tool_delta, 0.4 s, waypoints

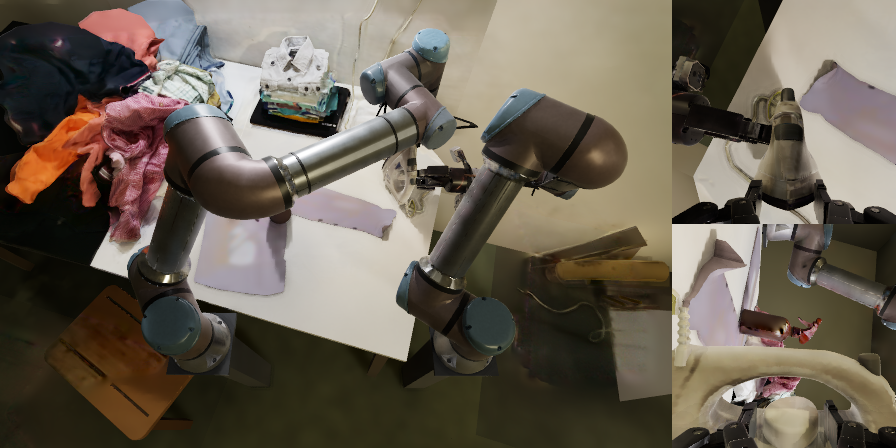R 205 946 654, -100 -9 3, 9 -97 -21, 56. L 186 826 684, 0 100 0, -99 0 -14, 44. Camera 1053, -2 88 47, 100 2 0

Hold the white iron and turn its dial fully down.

R500505504531499493500 L500500500500500500460
